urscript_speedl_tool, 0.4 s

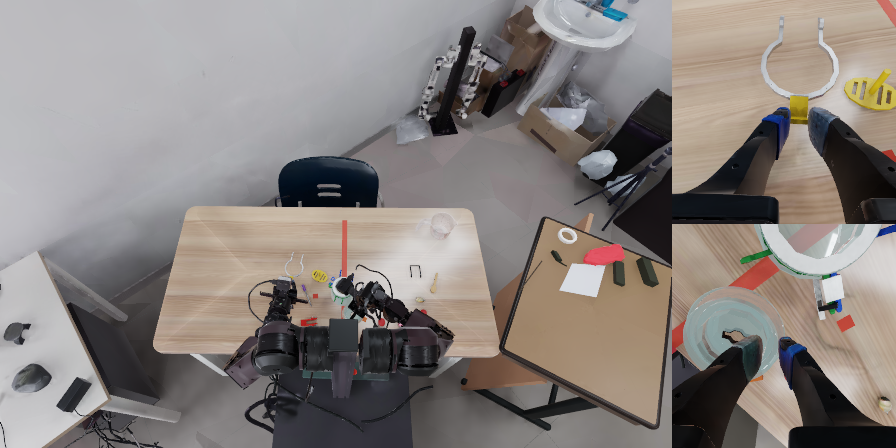R 76 1241 418, -16 97 16, 58 -3 81, 11. L -162 1265 519, 14 43 89, 98 4 -17, 13. Camera 1337, 0 86 51, 100 0 0

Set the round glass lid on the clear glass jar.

speedl(in_tool([0.095, 0.090, -0.132, -0.27, 0.30, 0.26]), a=5) # right
rq_move(255) # right
speedl(in_tool([0.044, 0.105, -0.163, -0.30, 0.30, 0.42]), a=5) # left
rq_move(255) # left
